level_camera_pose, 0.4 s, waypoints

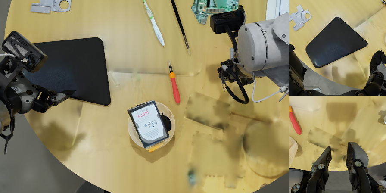R 210 739 141, 0 100 -1, 98 1 20, 28. L -201 655 132, 39 70 59, 78 8 -62, 120. Camera 851, 0 99 12, 100 0 0
R552685285500600499598501520028 L450664283539570559578508438120

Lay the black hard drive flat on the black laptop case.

R562680286500600500598500520029 L454665281545574550566510426120
